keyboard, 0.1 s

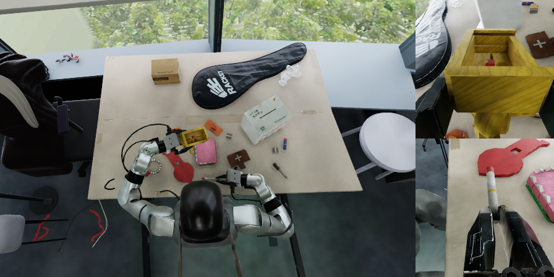R 42 983 159, -92 39 7, 9 2 100, 8. L -85 878 307, 85 35 38, 32 23 -92, 62. Camera 1039, 0 94 33, 100 0 0

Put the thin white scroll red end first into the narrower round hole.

R> a3 r4 w4 i2 q2 l1 x8 L> x41
